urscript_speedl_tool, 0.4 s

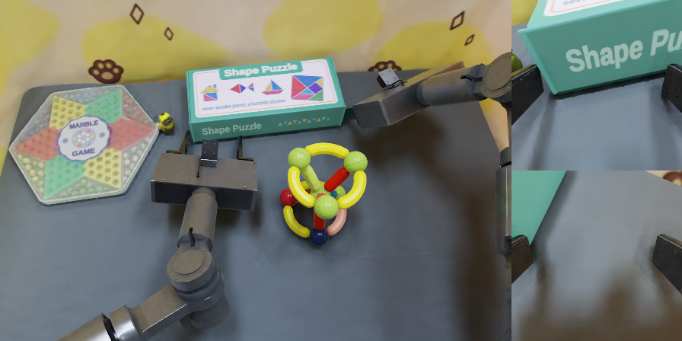R 227 617 430, -23 85 47, 89 -1 46, 94. L -87 622 347, -1 51 86, 99 11 -6, 94. Camera 647, -1 91 41, 100 1 0

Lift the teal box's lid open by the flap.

speedl(in_tool([0.000, -0.001, 0.000, 0.00, 0.00, 0.00]), a=5) # right
rq_move(1) # right
speedl(in_tool([0.029, -0.011, -0.016, 0.25, 0.15, 0.39]), a=5) # left
rq_move(1) # left
